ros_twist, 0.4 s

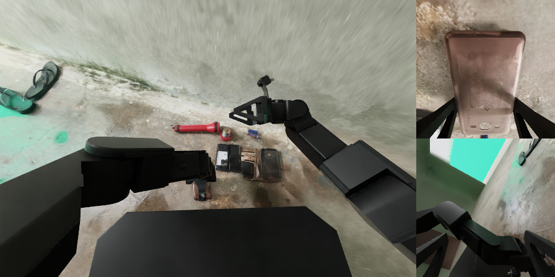R 550 -65 333, -1 100 0, 50 0 -87, 95. L 454 49 24, 0 2 -100, -7 100 2, 68. Base. Camera 222 22 766, 49 -1 -87, -3 -100 -1

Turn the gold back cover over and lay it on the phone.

right_twist: {linear: {x: 0.000, y: 0.000, z: 0.000}, angular: {x: 0.00, y: 0.00, z: 0.00}}
right_gripper: {position: 0.095}
left_twist: {linear: {x: 0.005, y: -0.017, z: -0.007}, angular: {x: -0.02, y: 0.02, z: 0.00}}
left_gripper: {position: 0.061}
cmd_vel: {linear: {x: 0.000, y: 0.000}, angular: {z: 0.000}}
